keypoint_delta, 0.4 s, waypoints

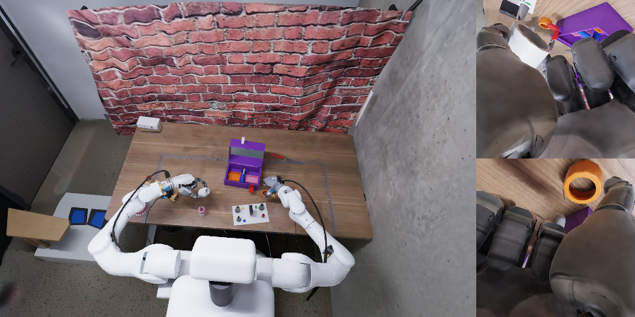R 187 1390 714, 0 100 0, -4 0 -100, 61, tips -68 -129 235, -64 -201 236, -28 -144 134, -8 -148 132, 10 -153 129. L -162 1264 637, 63 73 -28, 42 -1 91, 43, tips -70 140 220, -71 195 220, -32 146 134, -10 144 129, 6 152 117. Camera 1440, 2 83 56, 100 -2 0

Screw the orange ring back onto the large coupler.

R501536499501500505501500496t500500500i500500500 L500500500482500461518499539t500500500i500500500m500500500
